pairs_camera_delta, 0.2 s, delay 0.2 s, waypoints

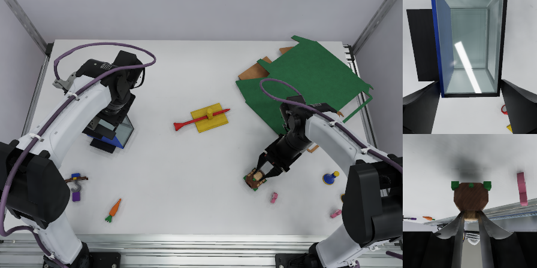R 171 109 818, -30 55 78, 65 72 -26, 20. L -242 -36 816, -47 18 86, 37 -85 38, 77. Camera 860, 0 -42 -91

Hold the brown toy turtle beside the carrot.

R: position x=-3 y=+19 z=+9 rotation rx=-5.3 ry=-0.7 rz=+0.9 grip=-20 | L: position x=+0 y=-9 z=-6 rotation rx=+1.1 ry=-0.2 rz=+2.3 grip=-41
